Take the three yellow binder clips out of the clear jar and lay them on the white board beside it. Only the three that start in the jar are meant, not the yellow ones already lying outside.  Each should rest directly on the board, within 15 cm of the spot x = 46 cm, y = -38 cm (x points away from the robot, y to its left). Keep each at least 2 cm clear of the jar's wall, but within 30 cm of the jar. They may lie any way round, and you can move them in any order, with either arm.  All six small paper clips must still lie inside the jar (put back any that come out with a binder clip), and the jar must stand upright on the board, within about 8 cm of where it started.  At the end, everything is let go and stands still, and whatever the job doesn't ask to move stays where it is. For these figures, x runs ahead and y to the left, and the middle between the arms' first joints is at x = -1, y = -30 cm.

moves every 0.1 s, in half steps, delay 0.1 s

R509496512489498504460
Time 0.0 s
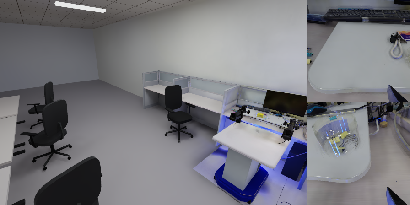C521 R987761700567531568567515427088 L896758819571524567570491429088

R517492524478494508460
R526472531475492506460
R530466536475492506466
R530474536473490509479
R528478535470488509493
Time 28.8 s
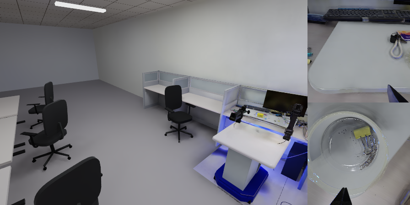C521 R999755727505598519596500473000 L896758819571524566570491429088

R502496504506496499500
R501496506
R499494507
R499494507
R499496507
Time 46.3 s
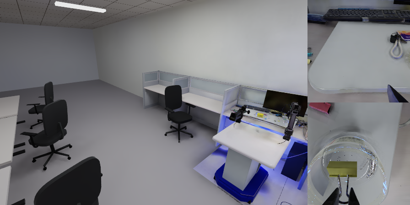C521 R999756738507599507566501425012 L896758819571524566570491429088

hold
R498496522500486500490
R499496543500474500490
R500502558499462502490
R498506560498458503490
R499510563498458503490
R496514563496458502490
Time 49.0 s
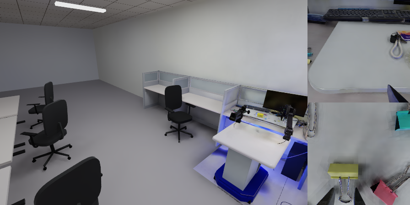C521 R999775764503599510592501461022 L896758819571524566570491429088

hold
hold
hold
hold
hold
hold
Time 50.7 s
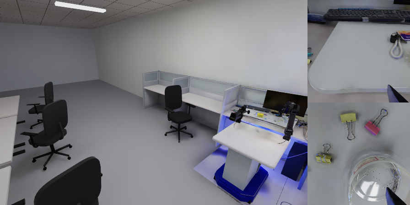C521 R999753749519595525585496447087 L896758819571524566570491429088

R495480483524514483500
R497482488521512486500
R494486485520512488500
R492482484520512488500
R496482489517510488500
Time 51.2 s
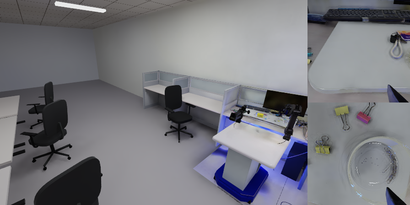C521 R999751741532588536579497438087 L896758819571524566570491429088

R501486496512506491500
R502486497511506493500
R501488496511506493500
R499486494511506493500
R501486496511506493500
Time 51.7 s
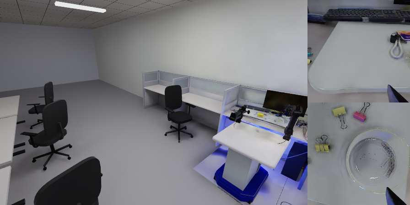C521 R997751738537584540576498435087 L896758819571524566570491429088

R499486494512506491500
R501486498509504492500
R508486503507502495500
R508488506505502497500
R506490505
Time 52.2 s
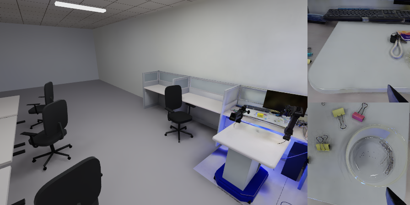C521 R996750736540581543574499433087 L896758819571524566570491429088

R506490505
R509490505
R509490505
R506490505
R506490505
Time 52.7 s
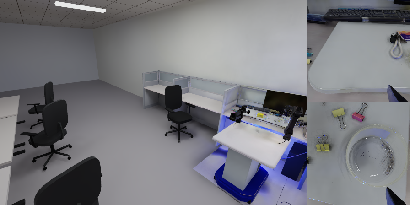C521 R996750736540581543574499433087 L896758819571524566570491429088

R508490506
R508488506
R506488505
R506488505
R508490506
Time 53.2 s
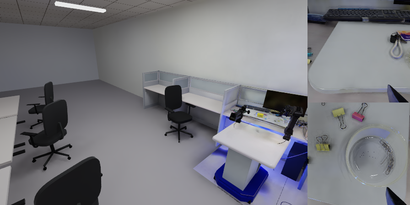C521 R996750736540581543574499433087 L896758819571524566570491429088

R508490506
R506488505
R506488505
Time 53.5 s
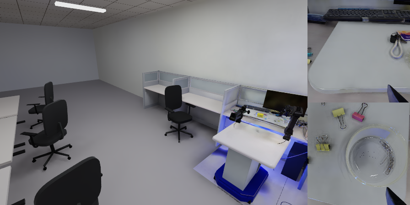C521 R996750736540581543574499433087 L896758819571524566570491429088

R509490505
R509490505
R506488505
R506488505
R506490505
R506490505
R508490506
R508488506
R506488505
R506488505
R509490505
R509490505
R506488505
R506488505
R506490505
R506490505
R508488506
R508488506
R508488506
done
